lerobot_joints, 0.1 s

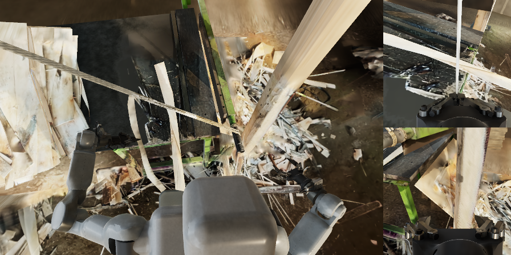R joints 84 -75 -85 116 4 -30 -79, 293 -460 969, 76 28 -58, 35 -94 1, 89. L joints 36 -32 -5 -74 -26 16 73, 491 300 922, 23 -76 -60, -89 -42 18, 2. Camera 40 20 2064, 40 -2 -91, -6 -100 -1
{"right_j1.pos": 83.6, "right_j2.pos": -74.5, "right_j3.pos": -84.6, "right_j4.pos": 116.5, "right_j5.pos": 3.7, "right_j6.pos": -29.6, "right_j7.pos": -78.7, "right_grip.pos": 100, "left_j1.pos": 36.2, "left_j2.pos": -32.1, "left_j3.pos": -5.2, "left_j4.pos": -73.5, "left_j5.pos": -26.3, "left_j6.pos": 16.3, "left_j7.pos": 73.0, "left_grip.pos": 2}

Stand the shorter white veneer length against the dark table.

{"right_j1.pos": 83.6, "right_j2.pos": -74.5, "right_j3.pos": -84.6, "right_j4.pos": 116.5, "right_j5.pos": 3.7, "right_j6.pos": -29.6, "right_j7.pos": -78.7, "right_grip.pos": 100, "left_j1.pos": 36.0, "left_j2.pos": -31.9, "left_j3.pos": -4.7, "left_j4.pos": -73.3, "left_j5.pos": -26.5, "left_j6.pos": 16.1, "left_j7.pos": 72.9, "left_grip.pos": 0}
